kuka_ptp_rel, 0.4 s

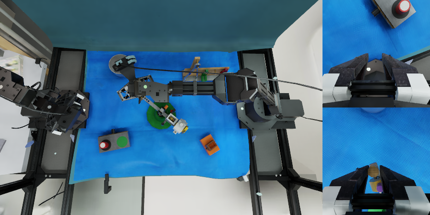R joints -1 45 -43 -21 74 63, 82 131 108, 35 22 -91, 50 -86 -2, 18. L joints -24 -53 53 -1 70 3, -70 322 173, -15 -31 -94, -90 44 -1, 24. Camera -167 21 772, 23 -2 -97, 0 -100 2

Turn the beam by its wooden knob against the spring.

R: PTP_REL {A1 -2.51, A2 -5.86, A3 10.54, A4 -1.63, A5 -1.12, A6 9.13}
R: GRIP(3.7)
L: GRIP(24.6)
